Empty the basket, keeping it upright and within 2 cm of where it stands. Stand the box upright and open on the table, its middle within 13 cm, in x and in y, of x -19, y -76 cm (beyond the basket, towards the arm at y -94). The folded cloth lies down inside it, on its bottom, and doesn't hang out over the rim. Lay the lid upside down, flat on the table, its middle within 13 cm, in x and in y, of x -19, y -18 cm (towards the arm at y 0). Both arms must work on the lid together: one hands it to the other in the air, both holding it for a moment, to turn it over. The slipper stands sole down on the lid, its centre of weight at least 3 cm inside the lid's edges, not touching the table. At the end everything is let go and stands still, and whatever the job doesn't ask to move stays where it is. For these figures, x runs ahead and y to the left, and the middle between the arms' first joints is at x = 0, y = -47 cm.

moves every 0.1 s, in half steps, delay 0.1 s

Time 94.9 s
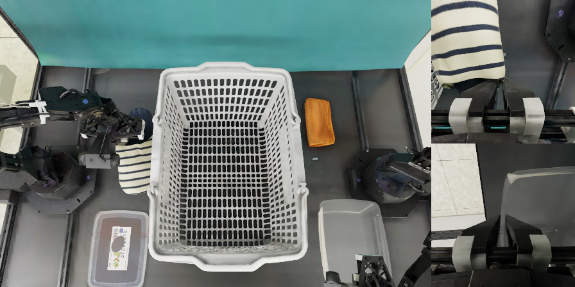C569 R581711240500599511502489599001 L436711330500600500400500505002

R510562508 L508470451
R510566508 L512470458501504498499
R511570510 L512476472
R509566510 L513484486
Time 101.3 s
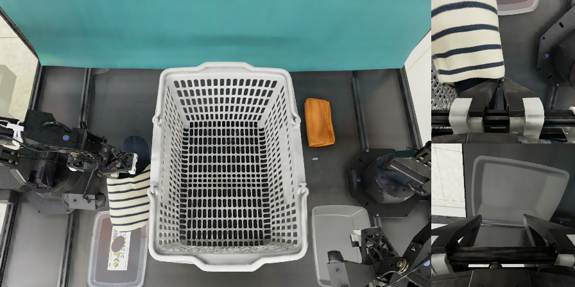C569 R582700254499600510484490598062 L435707308504600499400504508001

R500512560501474496500 L472516418499508496499
R502512541501482498500 L476514444500506498499
R504512540501484498500 L478514446501506498499
R503512547501478496500 L477516440501504498499
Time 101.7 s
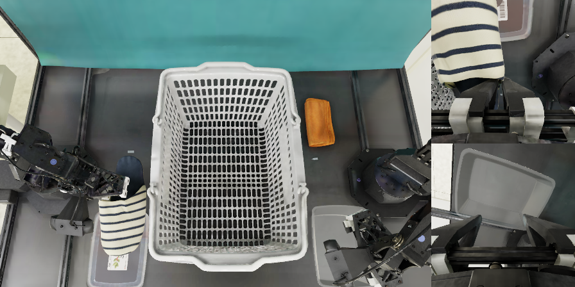C569 R581700262498600508467492594062 L431708295507600498401507509001

R501512555501474496500 L473518422501508498499
R500512541501484496500 L478516446502508500499
R502512543501480496500 L479520448501508498499
R505514552501474496500 L481522441
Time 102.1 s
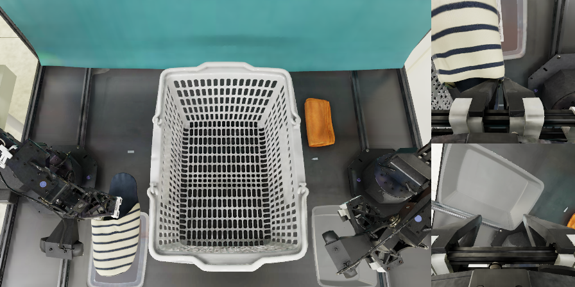C569 R580700270498600507455493589062 L428710284508600498401508511001

R503512553499476496500 L478522437501506496499
R501514564499472494500 L483532447501508496499
R501514572499464494500 L487540454501506496499
R502514582499462494500 L490550467
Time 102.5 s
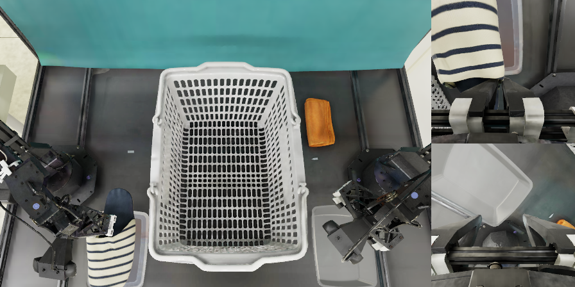C569 R580700279497600505438495579062 L425714274509600498401510513001

R502514584498460492500 L488558478
R505514554500476492500 L492542492
R505514554498480492500 L491540498
R505514563498474492500 L491542498
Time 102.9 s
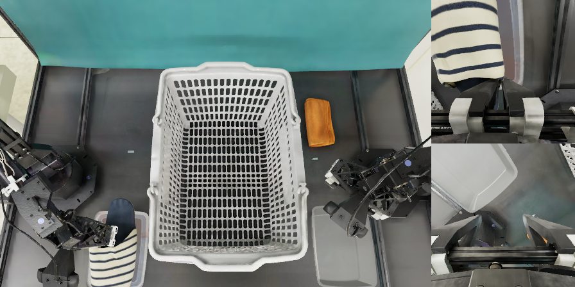C569 R579699293497600502421496561062 L425722270510599498401510513001

R503514569498478492500 L490544500
R504514573498480492500 L490540500
R504514573498478492500 L490538502
R505514577496480493500 L490538502
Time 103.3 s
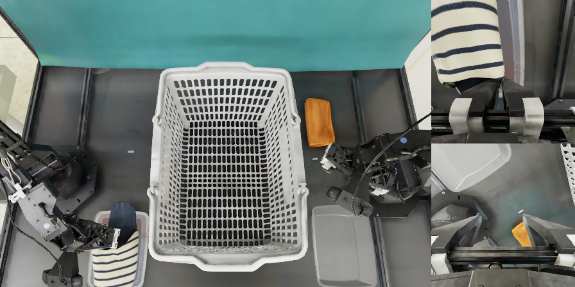C569 R579699304497600501413497548062 L425727269510599498401510513001

R505514552496488493500 L490530502
R505514552496490493500 L491518504
R500514560494484493500 L491510506
R498512577494484493500 L491506506
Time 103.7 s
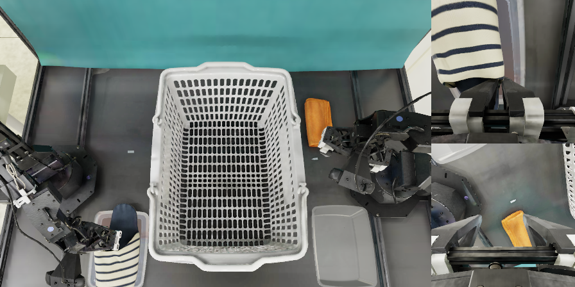C569 R579699316498600501407498538062 L425731268510599498401511513001

R495510557495492495500 L491506506
R495508555495490497500 L491506506
R492508560495484497500 L491506506
R492508576495486497500 L491506506
